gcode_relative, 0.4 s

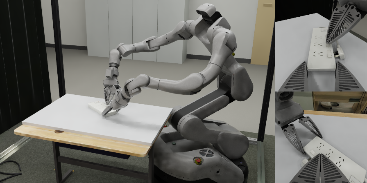R 593 -168 54, 34 54 -77, 85 -53 0, 0. L 599 -89 20, 21 -68 -70, -95 -30 0, 92. Camera 1063 1685 826, -32 -88 -34, -94 34 0

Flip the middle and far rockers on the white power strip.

T1 G91 G1 X0.1 Y-0.2 Z-10.5
T2 G91 G1 X0.0 Y0.0 Z0.0 A0.0 B0.0 C0.0 S51.0
